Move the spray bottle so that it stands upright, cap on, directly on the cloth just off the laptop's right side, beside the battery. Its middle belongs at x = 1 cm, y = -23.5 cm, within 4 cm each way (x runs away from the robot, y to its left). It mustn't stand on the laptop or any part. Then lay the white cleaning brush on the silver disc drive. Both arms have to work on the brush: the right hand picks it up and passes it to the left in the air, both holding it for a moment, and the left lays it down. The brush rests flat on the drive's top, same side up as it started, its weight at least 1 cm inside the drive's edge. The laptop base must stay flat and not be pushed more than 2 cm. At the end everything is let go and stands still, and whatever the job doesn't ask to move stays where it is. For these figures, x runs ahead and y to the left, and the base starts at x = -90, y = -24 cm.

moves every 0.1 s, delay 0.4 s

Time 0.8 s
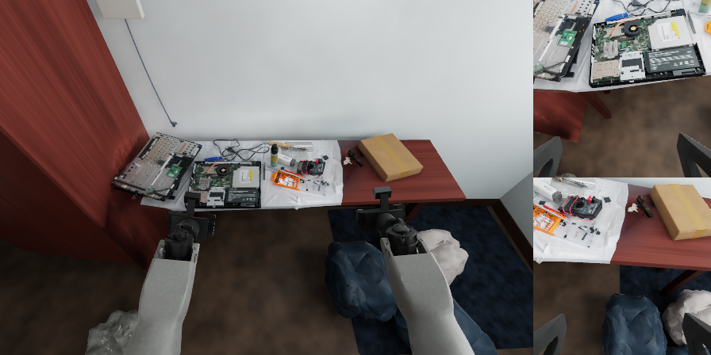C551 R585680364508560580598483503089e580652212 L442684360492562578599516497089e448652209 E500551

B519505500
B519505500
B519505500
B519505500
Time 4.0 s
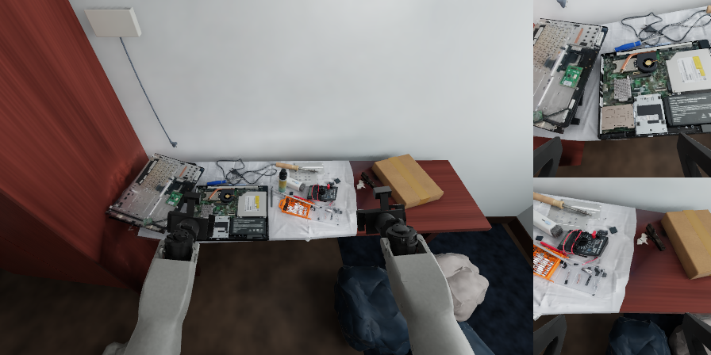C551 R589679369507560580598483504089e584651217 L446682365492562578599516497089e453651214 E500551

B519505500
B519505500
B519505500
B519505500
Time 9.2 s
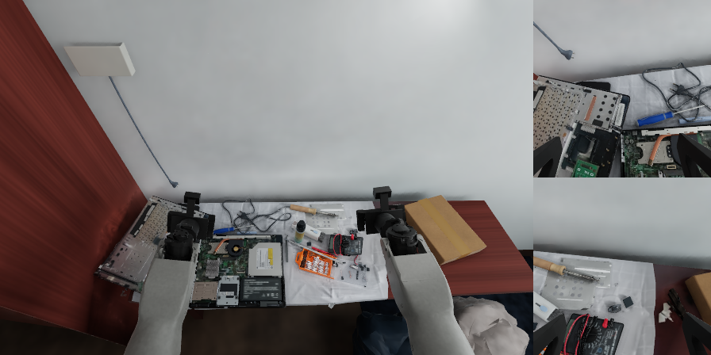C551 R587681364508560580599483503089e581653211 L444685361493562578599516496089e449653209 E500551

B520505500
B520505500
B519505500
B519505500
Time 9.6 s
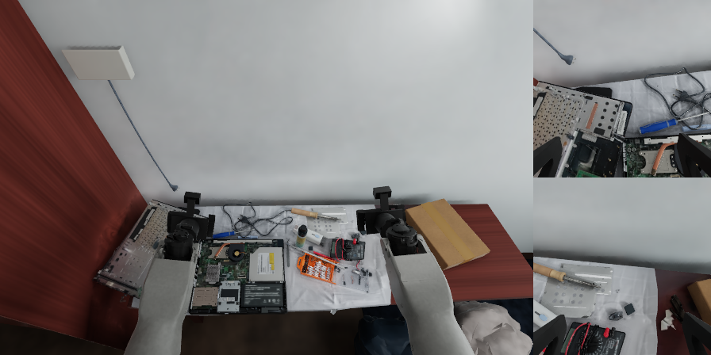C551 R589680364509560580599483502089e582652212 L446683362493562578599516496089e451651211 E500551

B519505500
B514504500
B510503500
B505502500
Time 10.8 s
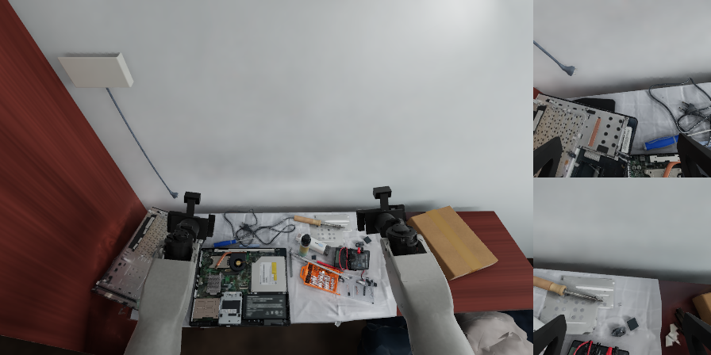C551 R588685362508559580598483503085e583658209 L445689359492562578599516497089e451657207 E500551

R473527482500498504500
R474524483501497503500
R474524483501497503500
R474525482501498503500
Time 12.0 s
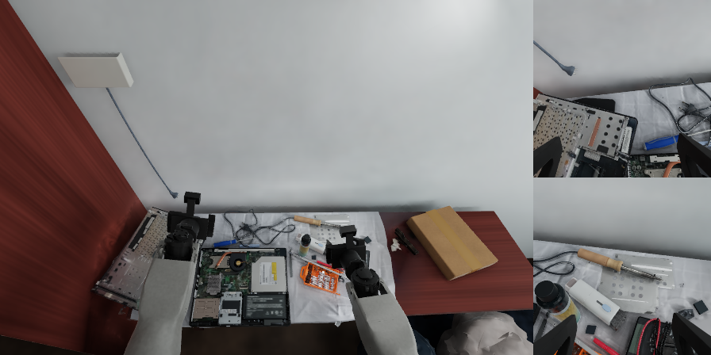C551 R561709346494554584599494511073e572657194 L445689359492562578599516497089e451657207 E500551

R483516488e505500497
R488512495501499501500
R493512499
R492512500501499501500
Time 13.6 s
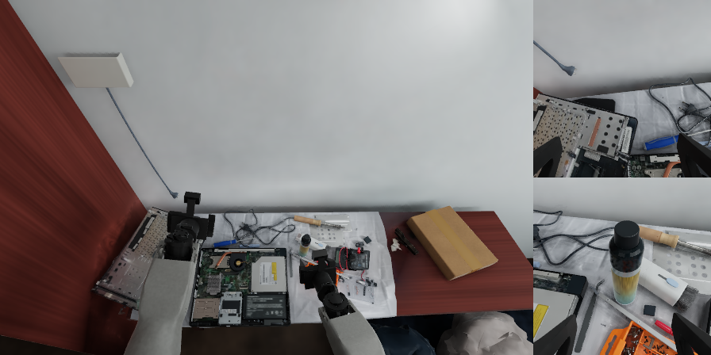C551 R541728338485551585598500518073e570657194 L445689359492562578599516497089e451657207 E500551

R499505513
R498510524
R495512533
R496507524
R495505524e501501527
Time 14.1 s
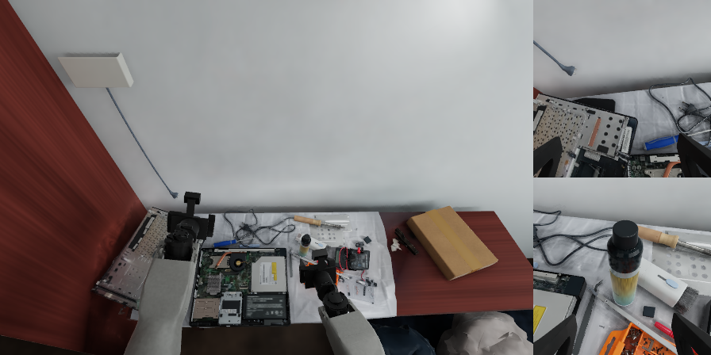C551 R541729340485551585598500518073e570657197 L445689359492562578599516497089e451657207 E500551

R494511526e500500532
R496517524
R497508524
R496502516
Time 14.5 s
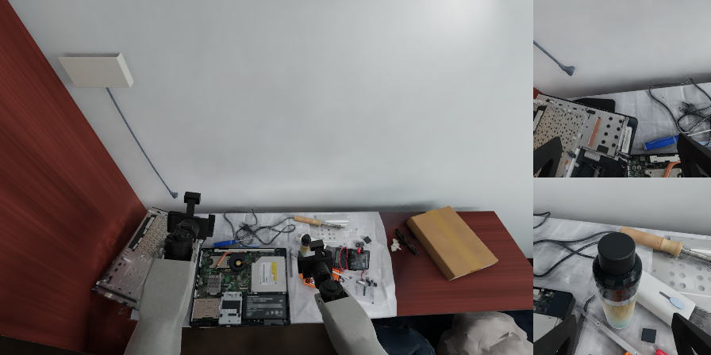C551 R541733350486550585599500517073e568658208 L445689359492562578599516497089e451657207 E500551

R495501509
R497501503500499501460
R498503499500499500460e504500502
R499502499500500500468
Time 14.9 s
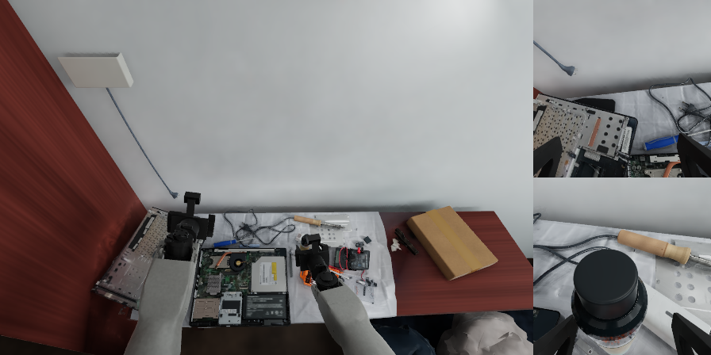C551 R540738357486551585599499517073e567658217 L445689359492562578599516497089e451657207 E500551

R501501500500500500488
R501501499499500500491
R501501499499500500492
R500501499500500500492
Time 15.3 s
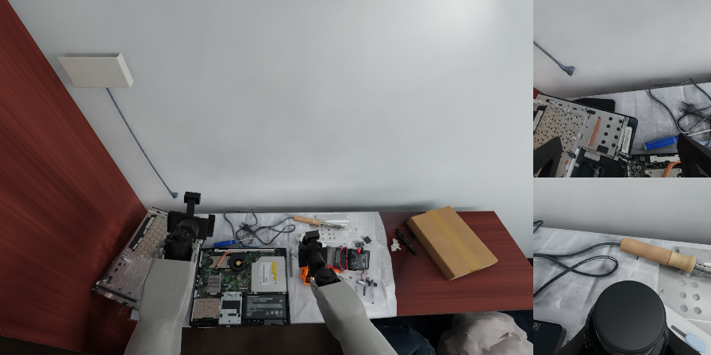C551 R539738359485550586599500517037e567657220 L445689359492562578599516497089e451657207 E500551

R500495500
R500489500
R500476501
R498465503
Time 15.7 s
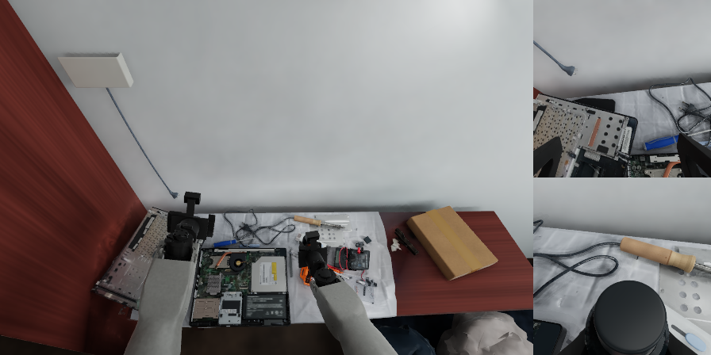C551 R539738359485550585599500517035e567657220 L445689359492562578599516497089e451657207 E500551

R497468503
R498477502
R500489501e507500497
R500495500e506500500
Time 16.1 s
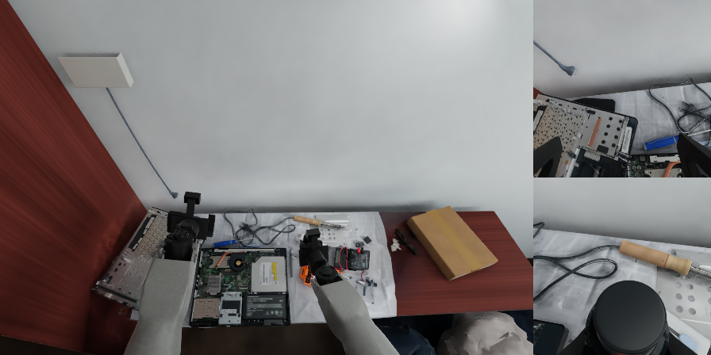C551 R539733359485551585598500517035e568658218 L445689359492562578599516497089e451657207 E500551

hold
R499498501
R498497501
R498498501
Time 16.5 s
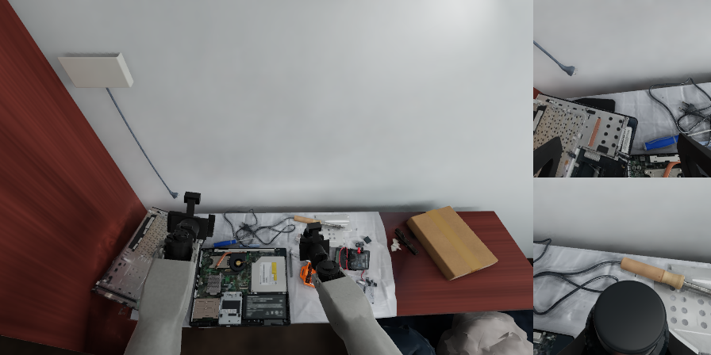C551 R539726360485550585599501517035e570658215 L445689359492562578599516497089e451657207 E500551

R499498501
R499498501
hold
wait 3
R498500491500498500490
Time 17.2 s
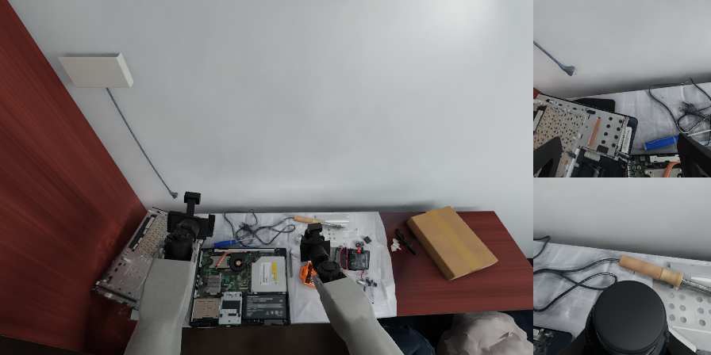C551 R539726360485551585599500517035e571658215 L445689359492562578599516497089e451657207 E500551

R496500483500495500490
R494501471499492499490
R497507461499491499490
R499507462499492499490
R498507463499492499490
R495503463499491499490
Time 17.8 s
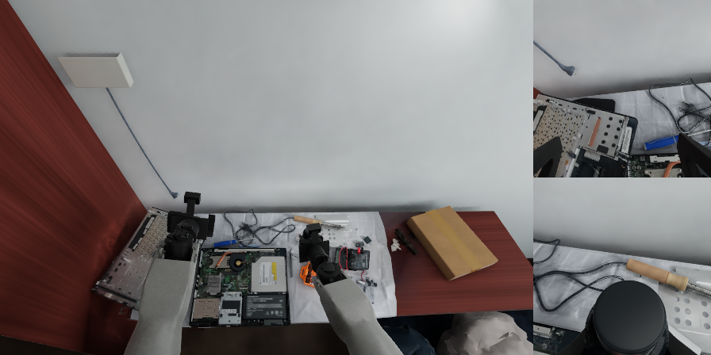C551 R537723357481549585598501521035e573658212 L445689359492562578599516497089e451657207 E500551

R495501466500491499490
R496502465500492499490
R496504463499491499490
R495504464499492500490
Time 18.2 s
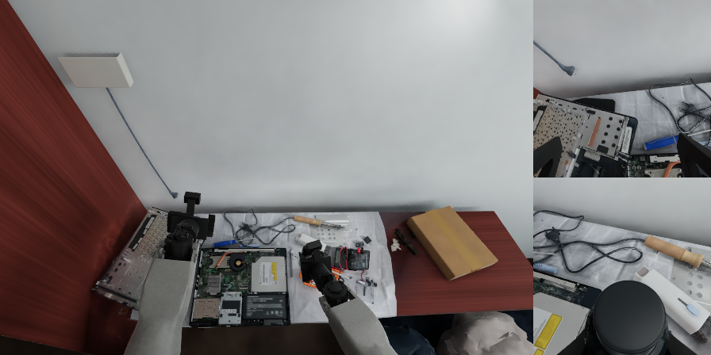C551 R535726342472551582595501533035e580657201 L445689359492562578599516497089e451657207 E500551

R497511467499494500490
R498515473500496499490
R497516477500496499490
R499511485
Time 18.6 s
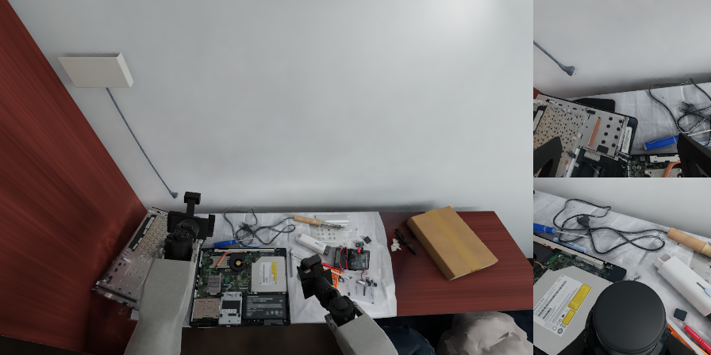C551 R532725330462550578590500544035e586656193 L445689359492562578599516497089e451657207 E500551

R500511491
R500512495
R500513495
R499511496
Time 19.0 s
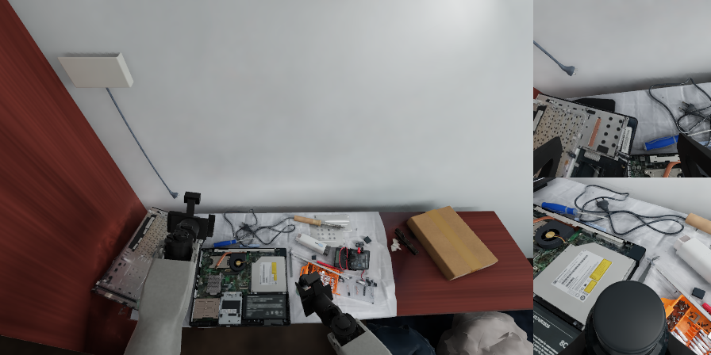C551 R530730319458551575587500549035e589654188 L445689359492562578599516497089e451657207 E500551

R498508497
R498505499
R498506500
R499508500
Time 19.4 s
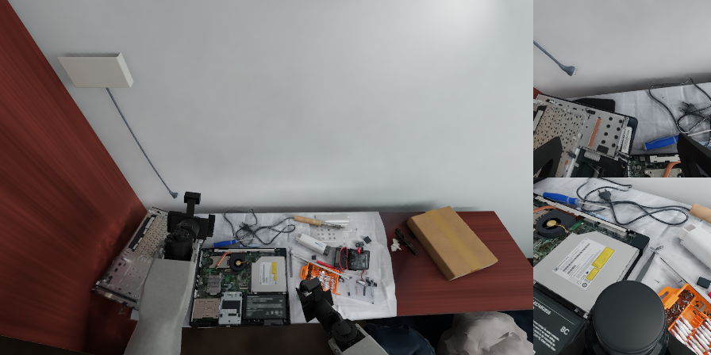C551 R531734317457551575587499550035e590654187 L445689359492562578599516497089e451657207 E500551

R499506501
R499502502
R499501501
hold
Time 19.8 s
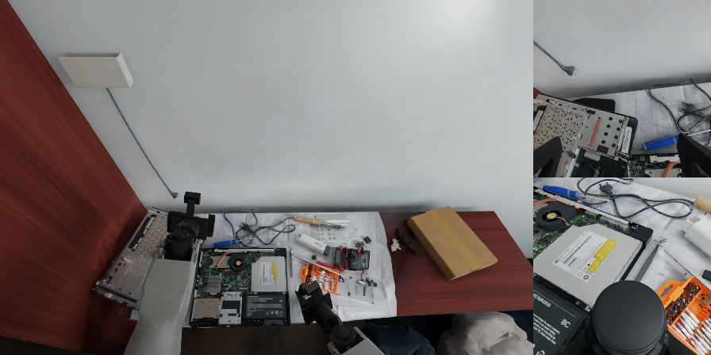C551 R531737315457551575587500550035e589654187 L445689359492562578599516497089e451657207 E500551

hold
R500501501500500500532
R500501501500500500532
R500501500500500500523
hold
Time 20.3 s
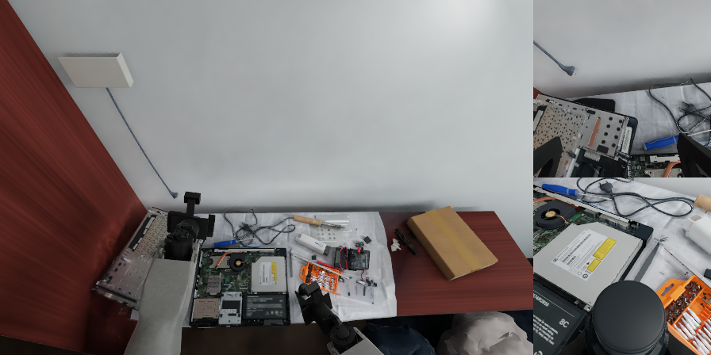C551 R531738316457551575587499550035e589655188 L445689359492562578599516497089e451657207 E500551

hold
hold
hold
R500491498499499500500 L504503498500503500475
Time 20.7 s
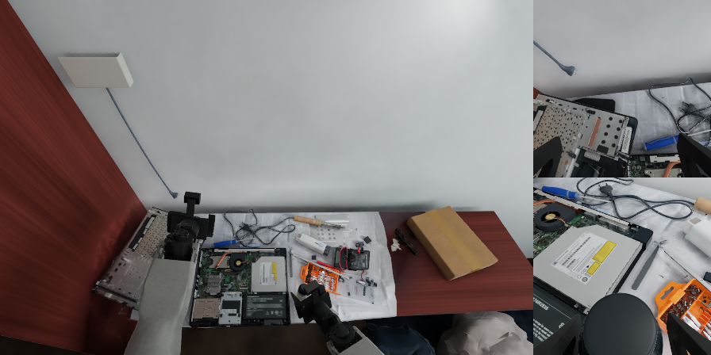C551 R530737316457550575587499550065e588655188 L445689359492562578599516497089e451657207 E500551

R501481497498498499500 L508505497500506499475
R502469497498497499500 L511507494499510499487
R505466495497497498500 L512508492499511499500
R506465493497497498500 L512509491500512499500
R504477495 L506506494500507499500
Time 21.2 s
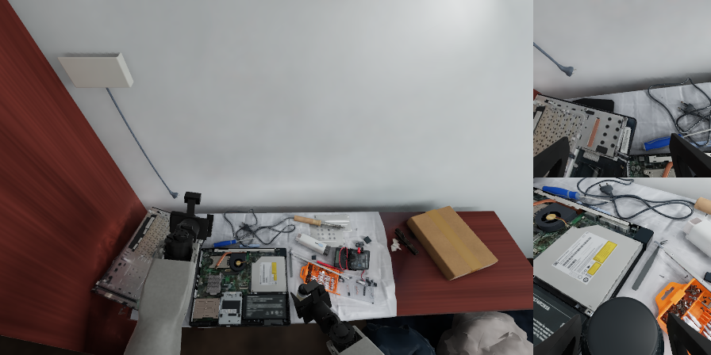C551 R530735316457551575586500550066e589654188 L446689358494561579599516495070e450657207 E500551

R509480502497496498500 L509509493499509499500
R514477508494494496500 L516511491499514498500
R514477511497495497500 L514509492499512499500
R518483525498495496500 L506509493499509500500
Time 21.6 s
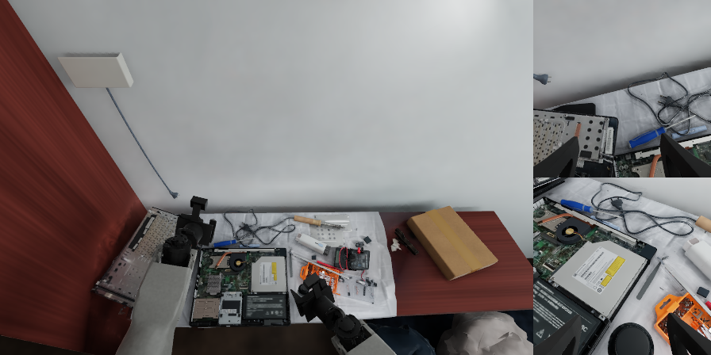C551 R529721315454553571584500555066e595652184 L452692356508562578597514479062e443656205 E500551

R519495530495494495500 L510508494500511499500
R523497537495493494500 L515509492500512498500
R517496527498496496500 L506506495500507500500
R518498527497496496494 L506505496500507500500
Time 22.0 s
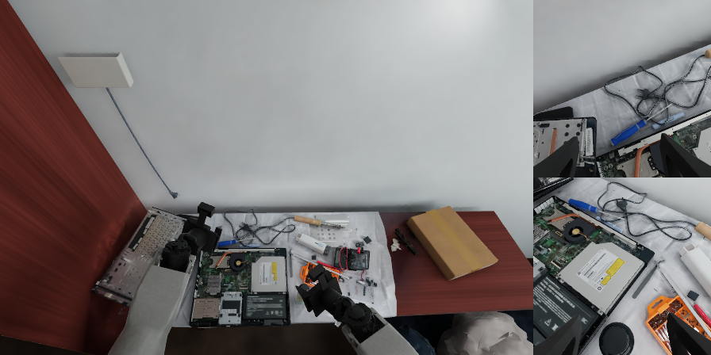C551 R533714317451560564580500560066e602651187 L458695353521562575593511464062e437655204 E500551

R518505524494493495494 L512507494500510499500
R521506531494492494500 L514509493499512498500
R521498531498496495500 L507505497499508499500
R522500532499496495500 L506504498500508500500
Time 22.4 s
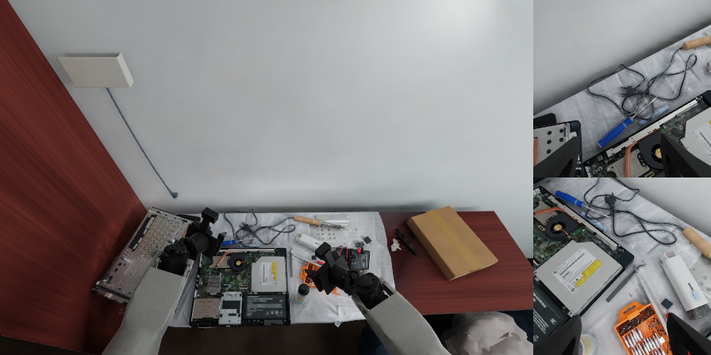C551 R540713328450566557575499567065e608651201 L463698350532562571587509452062e431653204 E500551

R519510526496493495500 L511504496501510499500
R522516528495492494500 L514507494500512499500
R519506527498496495500 L506506496500507499500
R519504529499496495500 L506504498500507499500
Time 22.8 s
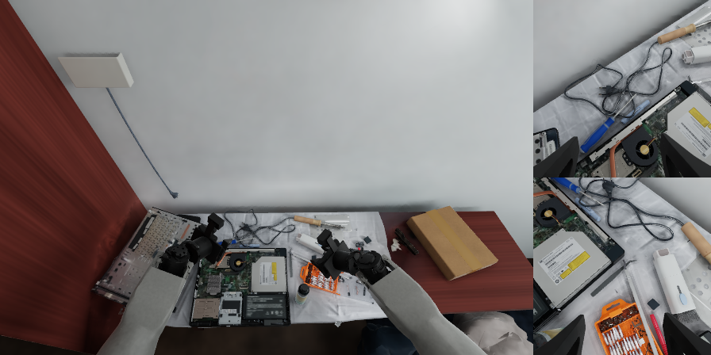C551 R545714338449572547568500573060e612650214 L468701347543562565580507440062e427652206 E500551

R519509529498494495500 L512506495500510499500
R522516531497493494500 L513507495500512499500
R518507526499496496500 L507504497500508499500
R513509526499496497500 L509506497500510499500
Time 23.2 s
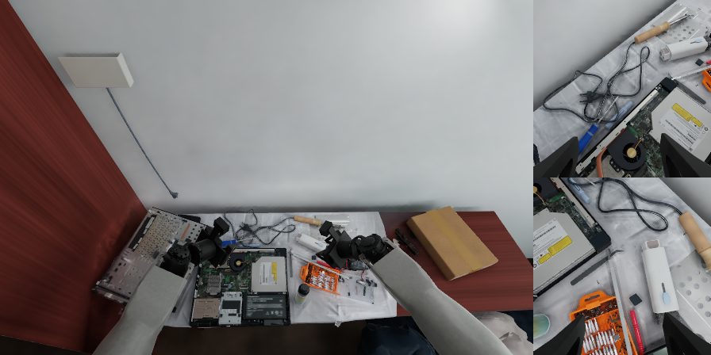C551 R550720346450578537561501580060e614648228 L473704345553561559571505430062e424651208 E500551

R510519522498495497500 L518510492500515498500
R509519515497497497500 L512507496500511499500
R502509511 L511506497500511499500
R497508506 L517509493500516499500
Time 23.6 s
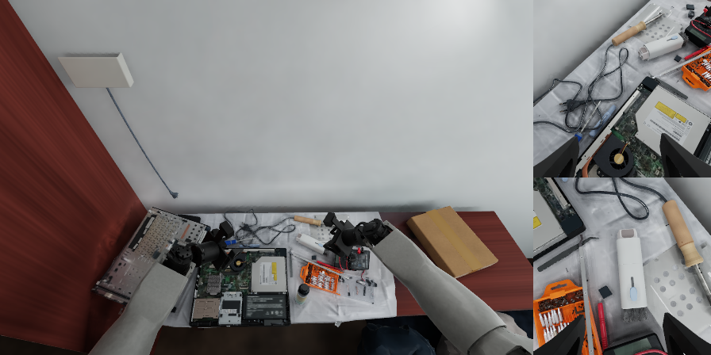C551 R557725355452582531554500584060e613645240 L479706342563560550560503420062e422650211 E500551

R498507503 L520511493500518499500
R498504500 L519509494500517498500
L511505499500510498500
L509505502501506499500
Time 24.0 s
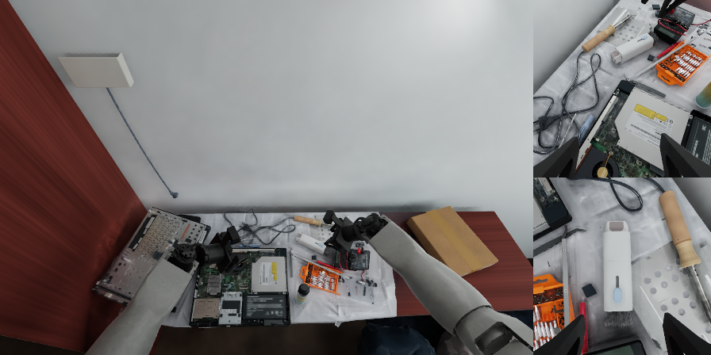C551 R560731360453584527550500586060e609643248 L486710338573558536544501410062e421649217 E500551

L512506499501505499500
L513507498500505500500
L511505499500504500500
L509503501500504499500
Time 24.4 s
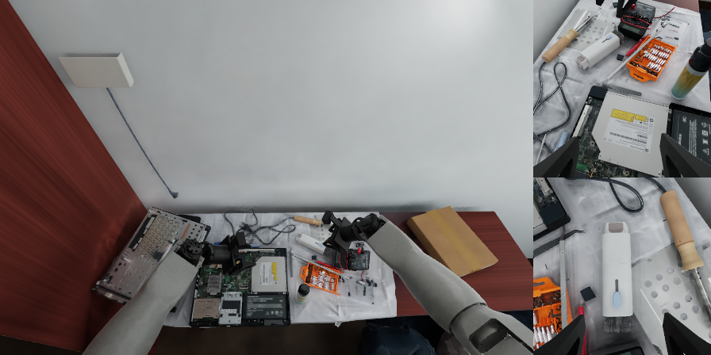C551 R559733360453584527550501587060e608643249 L491714335580557521525499403062e422648224 E500551

L507502502
L507503503
L508503502
L507504501
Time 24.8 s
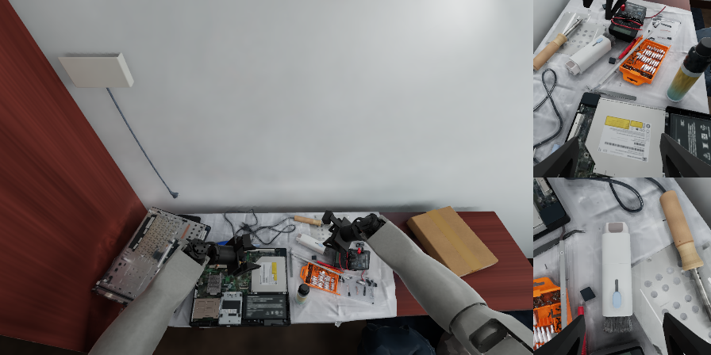C551 R559733360453584527550501586060e608643249 L496716334581556516519499402062e424649227 E500551

L505502501
L502501501
hold
hold
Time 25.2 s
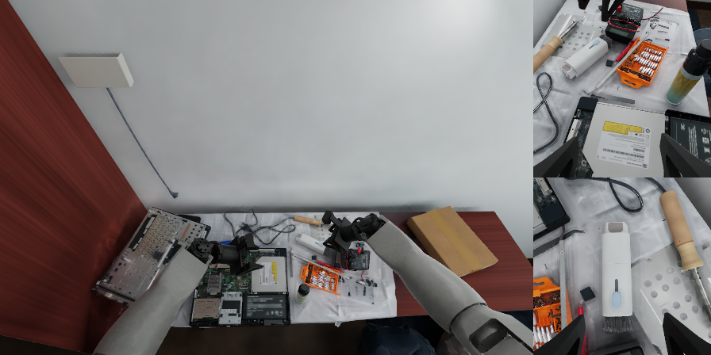C551 R559733360453584527550501586060e608643249 L498718334582556514518499402062e426649229 E500551

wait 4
R499505499
R497511499501499500500
R494522497
R490530496500498500500
R489532499
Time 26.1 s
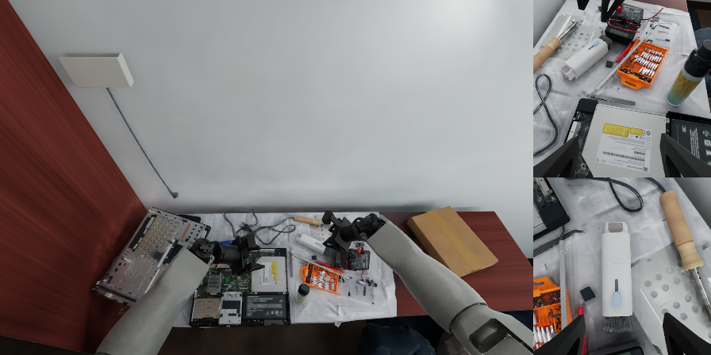C551 R559733360453584527550501586060e607644249 L499718335582556514518499402062e427649229 E500551

R489530503
R492523505
R493517505
R494510504
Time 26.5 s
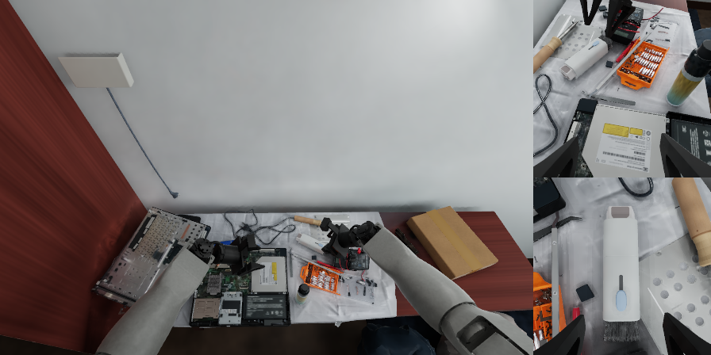C551 R558743358453584526549500587060e603644251 L499718335582556514518499402062e427649229 E500551

R496505504
R498502502500500500467
R498500501500500500467
R498499501500499500481
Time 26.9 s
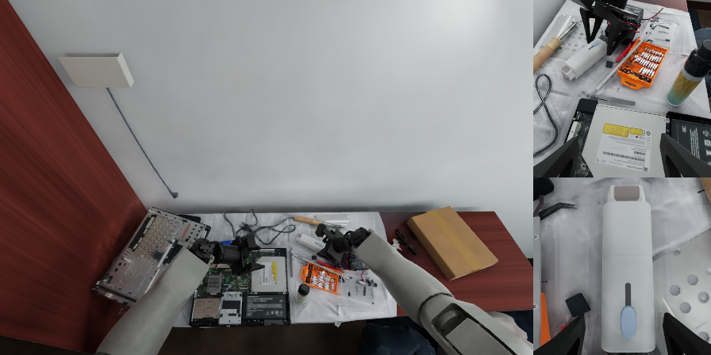C551 R556753359453584526549500587060e594644256 L499718335582556514518499402062e427649229 E500551

R499499501500499500490
R499499501500500500490
R499499500500500500490
R499494500
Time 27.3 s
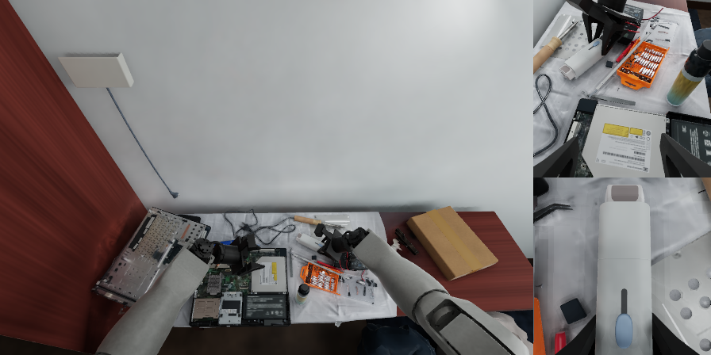C551 R555754359453584526549500587037e592644258 L499718335582556514518499402062e427649229 E500551

R500488500
R499476501
R504470498
R505475497
R506483498
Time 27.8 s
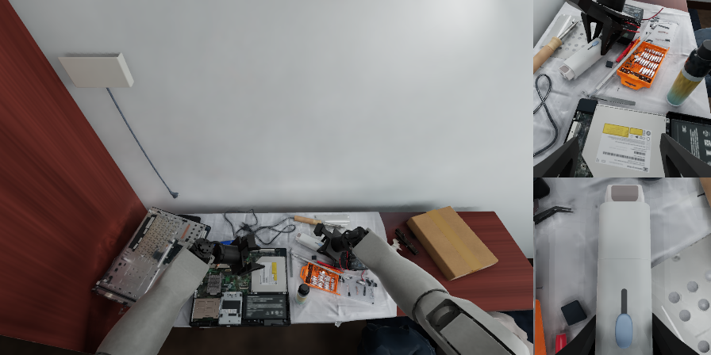C551 R554752360453584526548500588037e593644257 L499718335582556514518499402062e427649229 E500551

R504493498
R501498498
hold
hold
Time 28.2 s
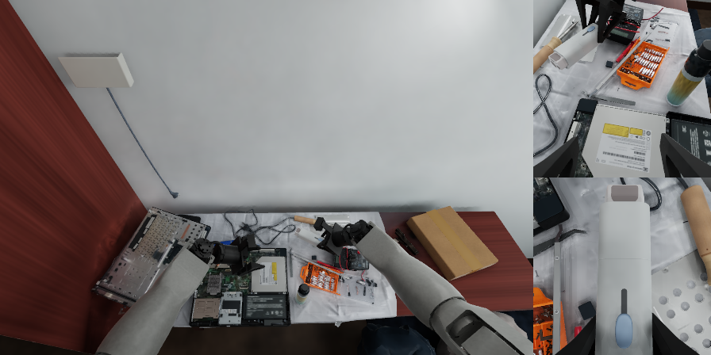C551 R554742360453584526547499588037e600644253 L499718335582556514518499402062e427649229 E500551

hold
hold
hold
hold
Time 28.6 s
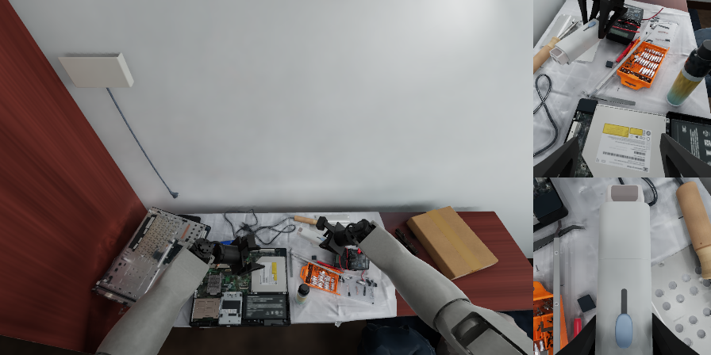C551 R555741360453584526548499588037e602644252 L499718335582556514518499402062e427649229 E500551

R496498497500497500490
R491496493500493500490
R483491489501487500490
R478489484501483500490
R476486484501481500490
R476483487501481500490
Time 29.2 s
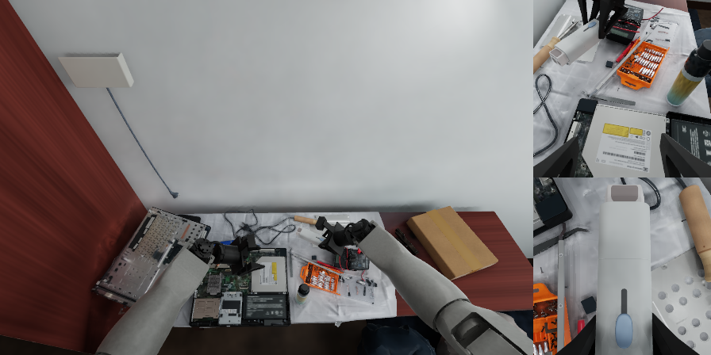C551 R554740359452584525546500589037e602644252 L499718335582556514518499402062e427649229 E500551

R476483489501481500490
R479484491502483500490
R486489495502488500490
R489492495501490500490
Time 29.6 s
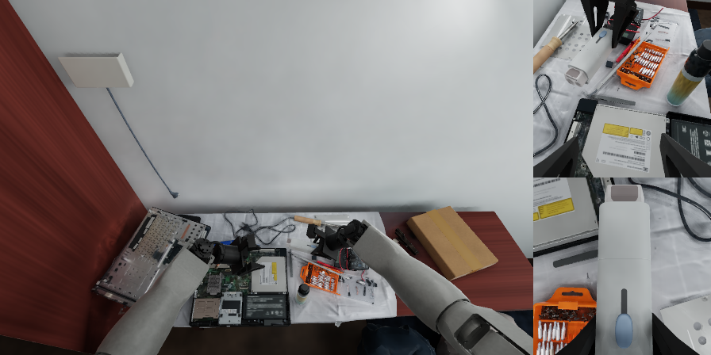C551 R544737350447584511523502597037e604644252 L499718335582556514518499402062e427649229 E500551

R491493494501491500490
R491494495501492500490
R492494496501493500490
R494495498501494500490
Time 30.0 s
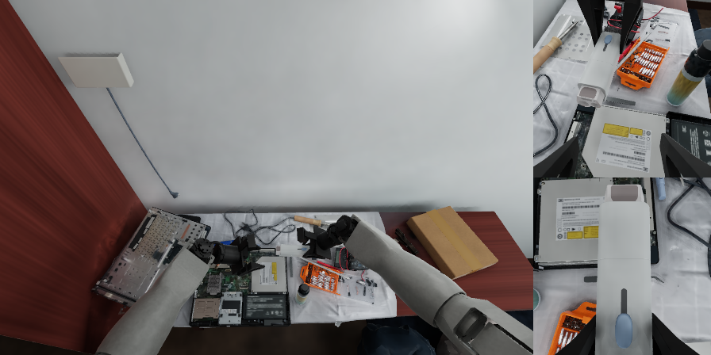C551 R535732346445583501502501600037e605642254 L499718335582556514518499402062e427649229 E500551

R495495500501496500490
R496496500500496500490
R495496499500496500490
R495496499501496499490
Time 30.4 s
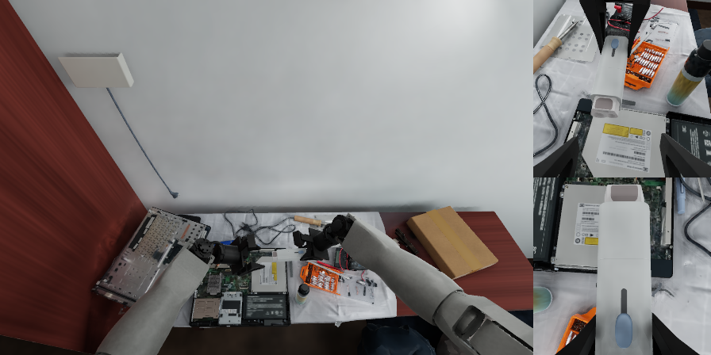C551 R532731342445583495492501600037e605642255 L499718335582556514518499402062e427649229 E500551

R495497498501495499490
R496497499501497500490
R498498502
hold
